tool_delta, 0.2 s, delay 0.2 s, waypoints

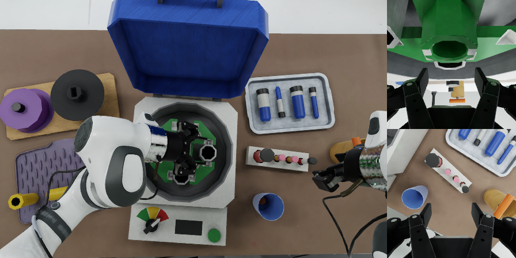R 327 580 3, 0 100 0, 83 0 56, 67. L 41 707 48, 70 72 -4, 7 -1 100, 67. Camera 851, 2 99 16, 100 -2 0

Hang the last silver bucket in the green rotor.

R500500500501500501499 L528496422502518505505
